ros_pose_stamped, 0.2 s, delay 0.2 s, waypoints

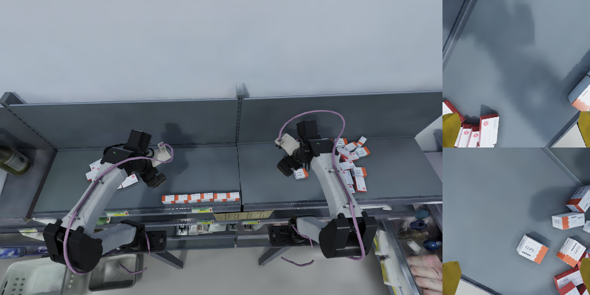R 253 -306 170, 39 1 -92, 61 -75 25, 93. L 237 237 166, 35 -11 -93, -79 -56 -23, 93. Camera -178 -18 953, 54 -1 -84, -4 -100 -1
right_pose: {position: {x: 0.2530, y: -0.3056, z: 0.1701}, orientation: {x: 0.918, y: 0.344, z: 0.187, w: 0.065}}
right_gripper: {position: 0.0933}
left_pose: {position: {x: 0.2370, y: 0.2370, z: 0.1664}, orientation: {x: -0.864, y: 0.467, z: -0.182, w: 0.036}}
left_gripper: {position: 0.0926}

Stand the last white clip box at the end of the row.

right_pose: {position: {x: 0.2531, y: -0.3053, z: 0.1705}, orientation: {x: 0.919, y: 0.342, z: 0.187, w: 0.066}}
right_gripper: {position: 0.0941}
left_pose: {position: {x: 0.2429, y: 0.2380, z: 0.1723}, orientation: {x: -0.863, y: 0.464, z: -0.194, w: 0.040}}
left_gripper: {position: 0.0939}
